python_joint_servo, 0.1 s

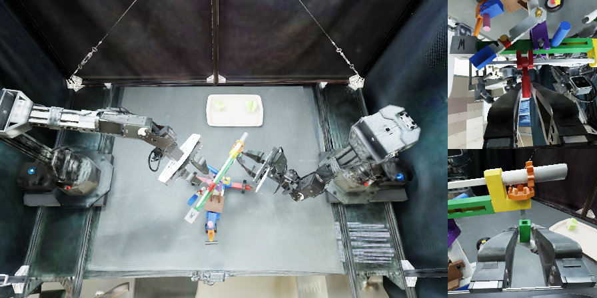R joints 22 12 57 58 -79 -17, 34 -75 154, 56 83 -1, 83 -56 -1, 16. L joints -1 -8 21 -32 40 -129, -86 21 252, -36 -62 -70, 83 -56 7, 12. Camera -319 -5 974, 41 -2 -91, -2 -100 2
right.servo_j([0.382, 0.209, 0.991, 1.019, -1.377, -0.289])
right.gripper.move(0.016)
left.servo_j([-0.012, -0.133, 0.360, -0.552, 0.697, -2.243])
left.gripper.move(0.012)

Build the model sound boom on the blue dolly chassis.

right.servo_j([0.388, 0.198, 0.989, 1.029, -1.380, -0.300])
right.gripper.move(0.000)
left.gripper.move(0.000)
